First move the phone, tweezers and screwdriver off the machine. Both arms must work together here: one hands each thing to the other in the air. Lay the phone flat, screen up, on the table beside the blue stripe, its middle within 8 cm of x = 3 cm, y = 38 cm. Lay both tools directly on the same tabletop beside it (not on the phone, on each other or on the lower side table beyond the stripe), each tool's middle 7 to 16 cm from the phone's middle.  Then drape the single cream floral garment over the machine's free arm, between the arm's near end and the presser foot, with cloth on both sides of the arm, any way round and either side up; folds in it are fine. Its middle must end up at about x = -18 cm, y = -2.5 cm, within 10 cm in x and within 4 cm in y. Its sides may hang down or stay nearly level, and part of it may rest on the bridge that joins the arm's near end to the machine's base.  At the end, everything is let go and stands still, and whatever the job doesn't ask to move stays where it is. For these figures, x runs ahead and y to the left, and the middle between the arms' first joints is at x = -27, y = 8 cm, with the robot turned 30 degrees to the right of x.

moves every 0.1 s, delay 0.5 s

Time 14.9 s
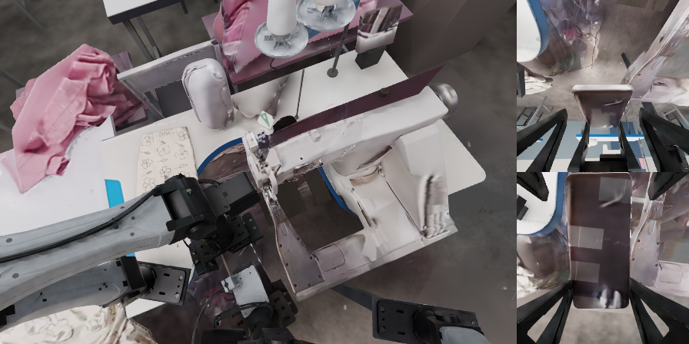C569 R491645231485594529587499550076 L479643252517593467587501549098

L502504502
L502503502
L501502501
L501500501500501500460
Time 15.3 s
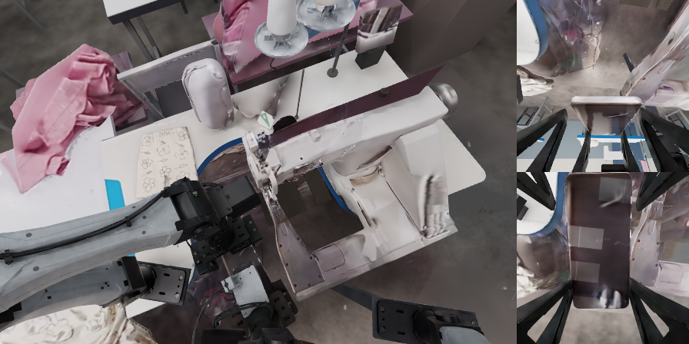C569 R491645231485594529587499550076 L479645252517593467587501548098

L501500501500500500460
L501500501500500500460
L500499500500500500460
L500499500500500500460
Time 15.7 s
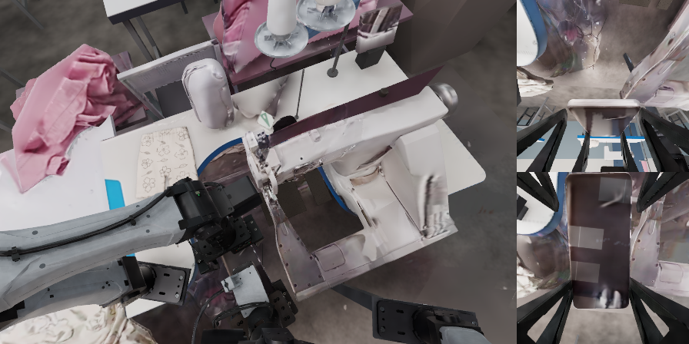C569 R491645231485594529587499550076 L479646252517593467588501548098

L500499500500500500460
hold
hold
hold
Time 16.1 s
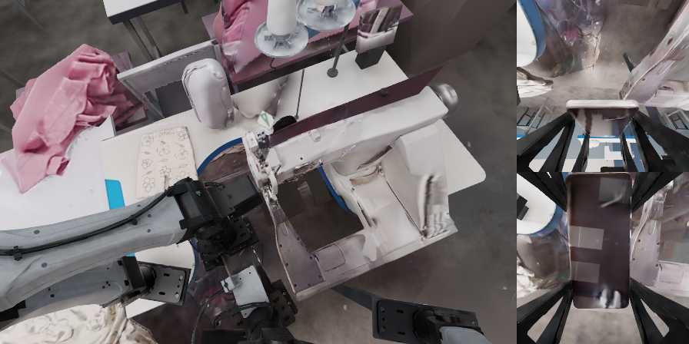C569 R491645231484594529586499550076 L479646252517593467588501548076

hold
R507501500500501497522
R514502501500502495522
R512492495499499496520 L498499499501504500490
R509483490498497497500 L496499497500509499490
R517477497496495500500 L486500505500514499490
R527476505494494501500 L477501514500517498490
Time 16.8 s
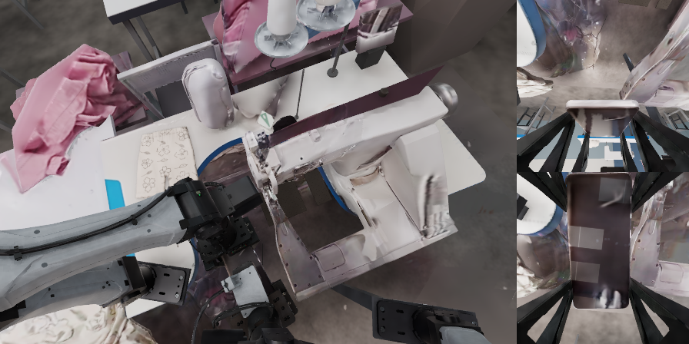C569 R491645231484594529586499550077 L479646252517593467588501548076

R550492520492495498500 L464504532500515499490
R570510531491496492500 L455506543501515499490
R579524536490496489500 L448507552500514500490
R577526534490494489500 L445507555500514500490
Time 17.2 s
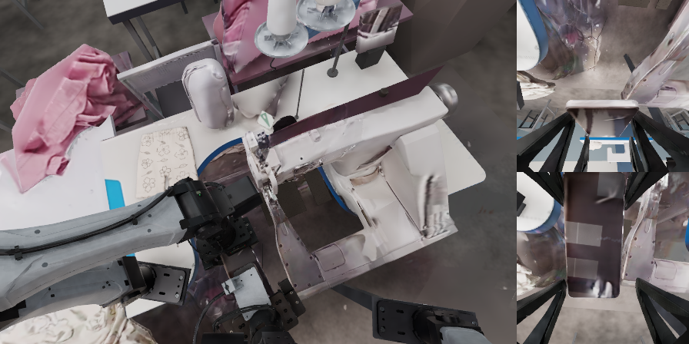C569 R492641230484595528585498552097 L478646253515593467591500542076

R572523532490493492500 L444508558501515499490
R569521531490492494500 L442510558502516499490
R567521533490493495460 L434515546502517500490
R565521534491494496460 L427520535502517500490
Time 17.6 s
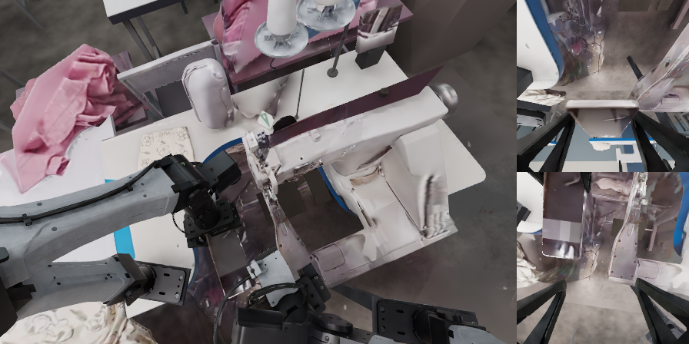C569 R509637240484596524586501552097 L465649267512593467593501537076

R563526536491498496460 L422525514500513501490
R561529537491501497467 L422527503499510501490
R552537532488503497476 L433529496500506501490
R544544525485503496492 L443531490501503501490
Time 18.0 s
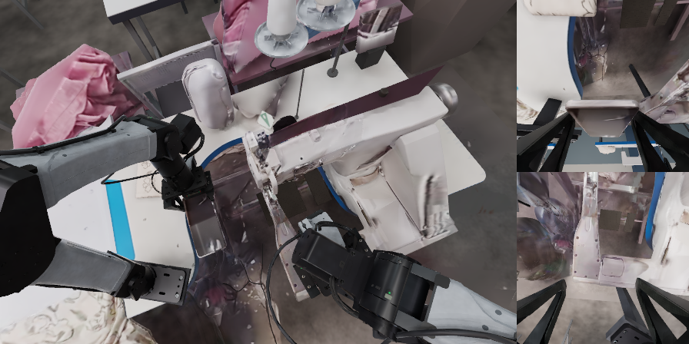C569 R532641256491598518587499549079 L446653289511594469595499532076

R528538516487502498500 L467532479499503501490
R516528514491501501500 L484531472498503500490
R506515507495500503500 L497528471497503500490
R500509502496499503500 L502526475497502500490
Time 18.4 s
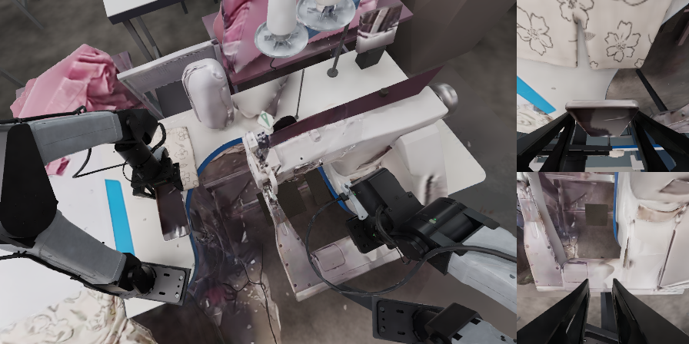C569 R555647271499599512592497539026 L421661294510595469596499529076

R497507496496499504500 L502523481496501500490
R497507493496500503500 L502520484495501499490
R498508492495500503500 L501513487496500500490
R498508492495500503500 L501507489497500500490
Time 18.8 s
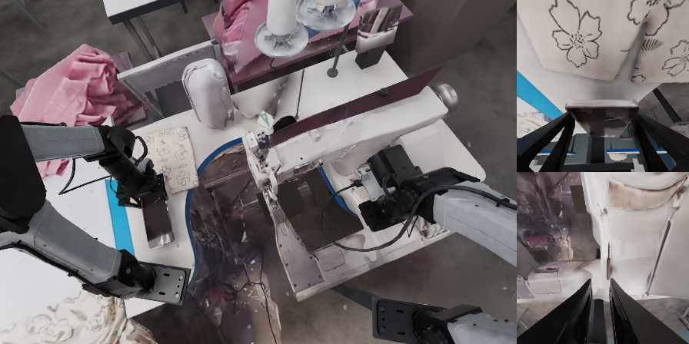C569 R564656277504600502593496535026 L413670287510594468596500529076

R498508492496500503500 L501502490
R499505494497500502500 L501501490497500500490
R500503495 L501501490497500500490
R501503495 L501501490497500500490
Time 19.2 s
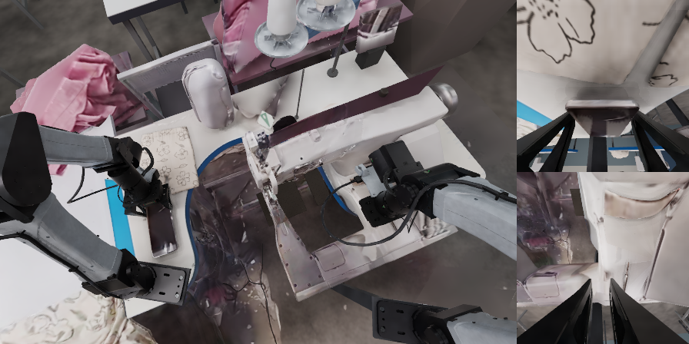C569 R563656278503600503593496536026 L413677284511593465596500528076

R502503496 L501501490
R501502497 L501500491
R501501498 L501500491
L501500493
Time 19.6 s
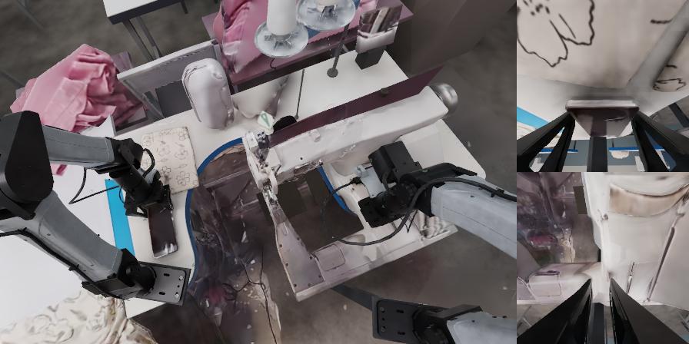C569 R562657277500600500593500536026 L413677284511593466596500528076

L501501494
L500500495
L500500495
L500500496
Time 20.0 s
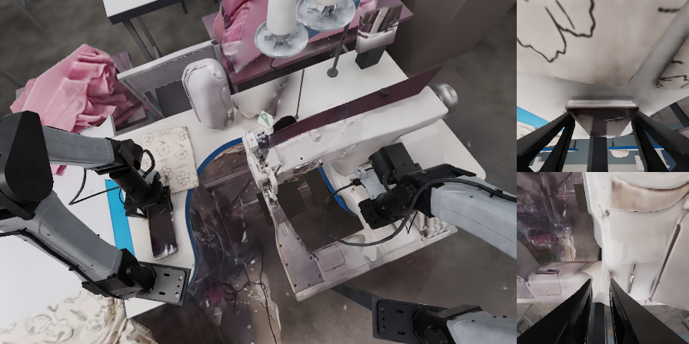C569 R563658276500600499593500536026 L413677283511593465596500528076

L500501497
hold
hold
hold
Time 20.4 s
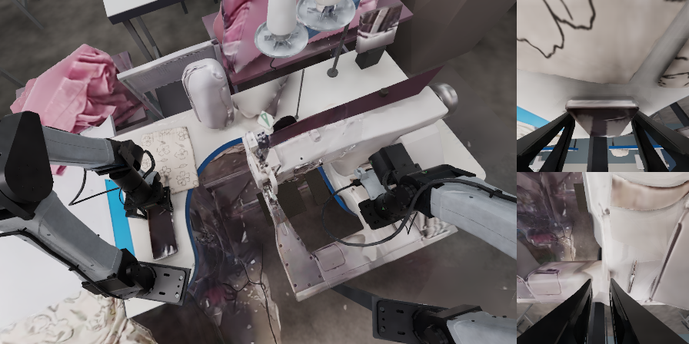C569 R563658276500600499593500536026 L413677282511593464596500528076

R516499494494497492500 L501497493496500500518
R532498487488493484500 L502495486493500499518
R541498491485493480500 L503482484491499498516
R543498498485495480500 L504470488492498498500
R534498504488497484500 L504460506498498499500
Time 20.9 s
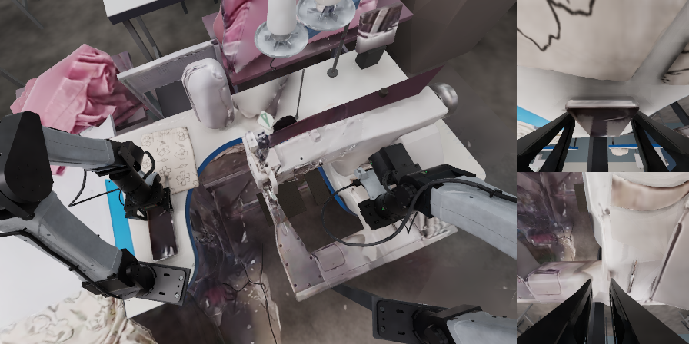C569 R563658276500600499593500536026 L413677282511592463596500528076

R526499504491498488500 L504451526505499501500
R517497501494498492500 L503456538510500501500
R511496499496498495500 L504464537510500501500
R507495498497498497500 L505477522506500500500
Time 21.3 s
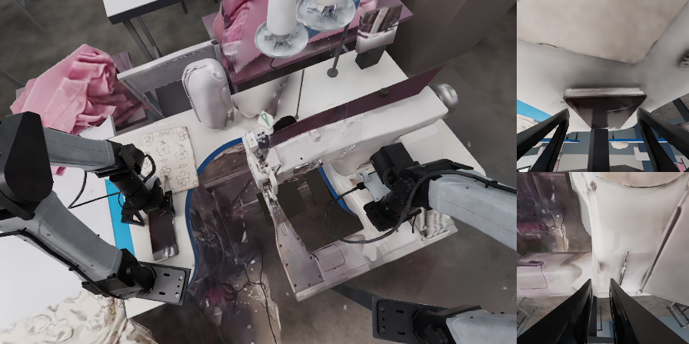C569 R571659274513598488591493540026 L414675276512588455596501528093

R505496499497499497500 L505485512503499499500
R504496500498499498500 L504489510503499499500
R504496500498499498500 L504490511504499499500
R504497500 L503490513505499500500
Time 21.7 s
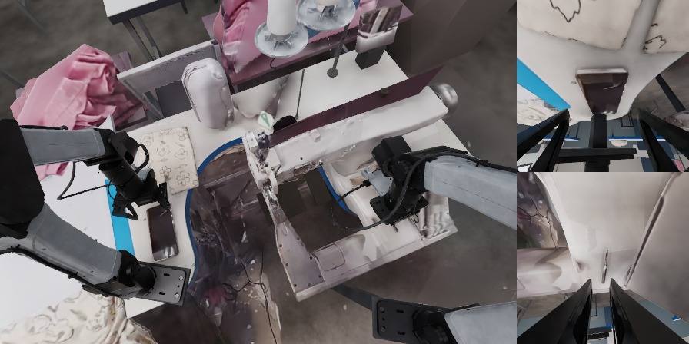C569 R576660275521596482590488542026 L414663283510591460596502527093

R503498499 L503491514505499500500
R502499498 L503492513505499499500
R500500499 L502495509504499499500
L502498503
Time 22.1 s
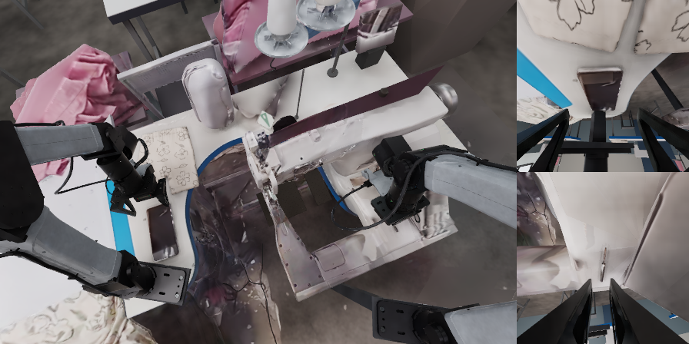C569 R577659276522596482589487543026 L414662283510590459596502527093

hold
hold
hold
hold
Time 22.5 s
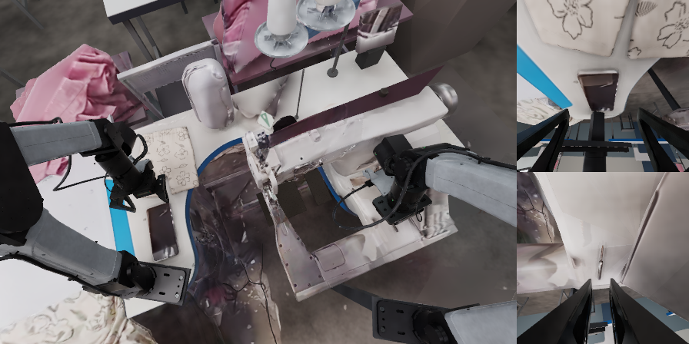C569 R578659275524595480589487543026 L414660286510592462596501528093

R499509506502501500500
R500518511503501500500
R500522510
R500521507503501500500
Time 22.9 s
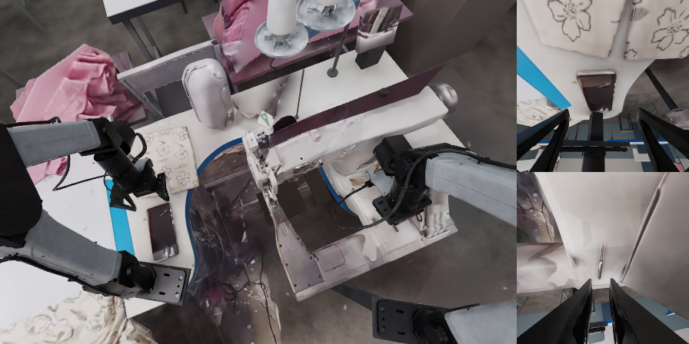C569 R578659275524595480589487543026 L415660286510592463596501528093

R501515504502501500500
R502512499
R502509497
R502506496
R502504497
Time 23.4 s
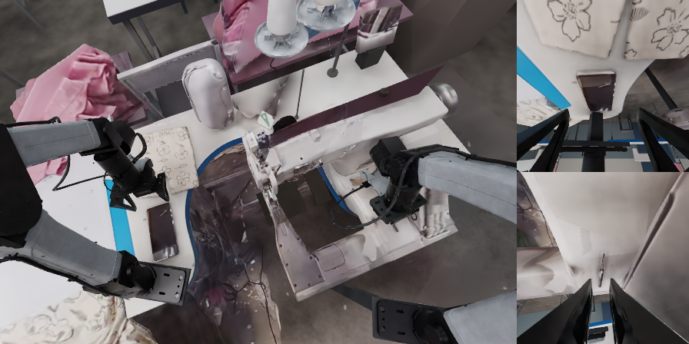C569 R578664277524595480589487543026 L415660286510592463596501528093

R502504497
R502504496
R502504496
R501503497
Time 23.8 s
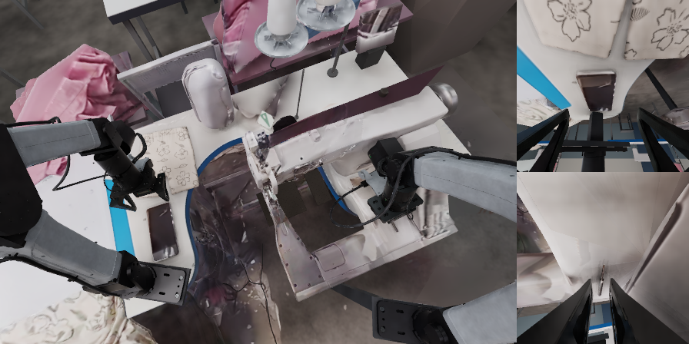C569 R578666277524595481589487543026 L415660286510592463596501528093

R501503497
R501503497
R501503497
R501503497
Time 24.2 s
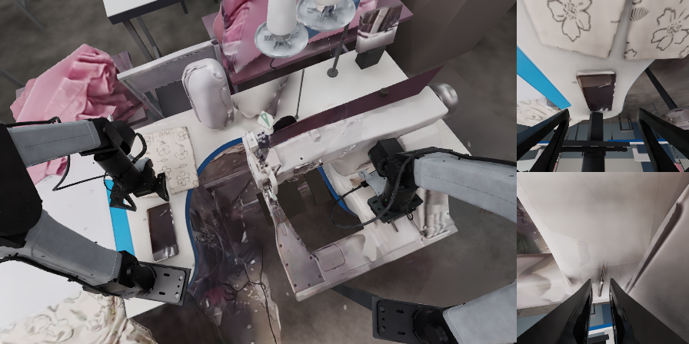C569 R578666277524595481589487543026 L415660286510592463596501528093

R501503497
R501503497
R501503497
R501503497
R501503497
R501503497499500500474
R501503497499500500474
R501502499500500500491
R500502499500500500494
R500502499500500500494
R500502499500500500494
R500502499
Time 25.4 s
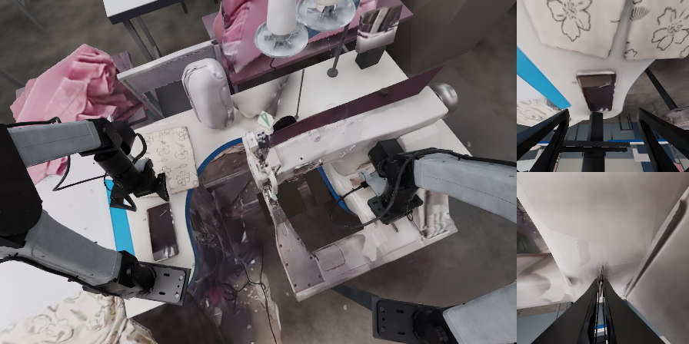C569 R578666277524595480589487543006 L415660286510592463596501528093

R500502499
hold
R500502499
hold
R499502499
R499502499
R499502500
R499502500
R499502499
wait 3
R499489491496499500494 L500500500500500500460
R498475483493497499494 L500500500500500500460
R487465482494484499494 L500500500500500500460
R475456486497473499494 L500500500500500500479
R462459487498458499494 L500500500500500500489
